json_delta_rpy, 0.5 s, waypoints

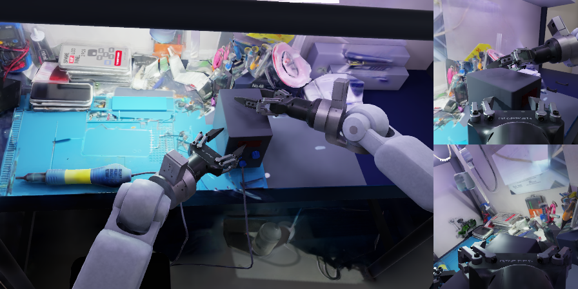R 664 -39 156, 56 79 -26, 67 -61 -42, 96. L 547 2 132, 68 -71 -18, -72 -70 1, 65. Camera -4 212 864, 58 -19 -80, -12 -98 14

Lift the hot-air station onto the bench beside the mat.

{"right": {"position": {"x": -21.9, "y": 9.8, "z": 17.2}, "rotation": {"roll": 2.6, "pitch": -0.6, "yaw": 3.9}, "grip": 0.88}, "left": {"position": {"x": 4.0, "y": -22.4, "z": 34.4}, "rotation": {"roll": -2.1, "pitch": -3.8, "yaw": 0.1}, "grip": 0.53}}
